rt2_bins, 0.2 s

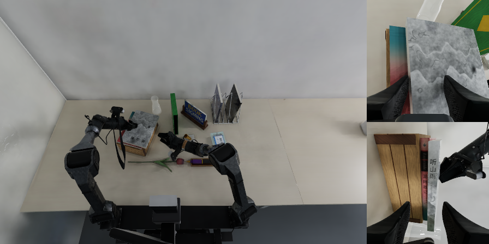R 381 77 108, 42 89 -16, 7 14 99, 46. L 456 247 124, 41 -49 -76, -39 -85 34, 51. Camera -100 -24 1043, 53 -2 -85, -2 -100 1

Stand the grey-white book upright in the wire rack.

0 128 128 128 128 128 128 133 127 124 128 128 128 128 126
